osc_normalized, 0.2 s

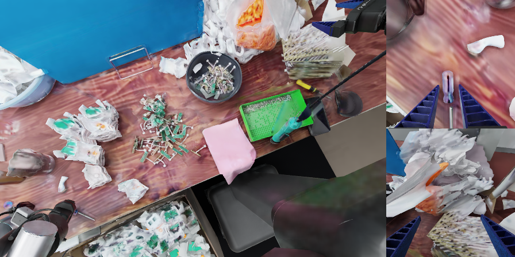R 441 -308 241, 79 23 -57, 28 -96 -1, 103. L 210 702 16, 27 27 -93, 70 -71 0, 36. Camera 184 236 713, 18 -8 -98, -39 -92 0

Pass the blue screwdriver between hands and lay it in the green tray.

[0.000, 0.000, 0.000, 0.000, 0.000, 0.000, -1.00, 0.008, 0.006, -0.015, -0.001, 0.002, 0.010, 0.91]
